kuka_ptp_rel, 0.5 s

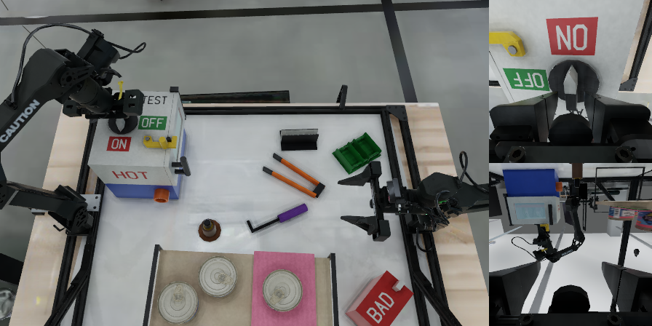R joints 8 1 2 0 9 1, -1 -218 206, 4 100 2, -100 4 2, 80. L joints 55 75 83 -82 0 -31, 200 313 257, 22 -17 -96, 9 98 -15, 30. Camera -304 9 1034, 43 0 -90, -1 -100 -1

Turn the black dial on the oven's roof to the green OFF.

L: PTP_REL {A1 0.34, A2 0.95, A3 -0.96, A4 -0.02, A5 0.13, A6 0.24}
L: GRIP(27.3)
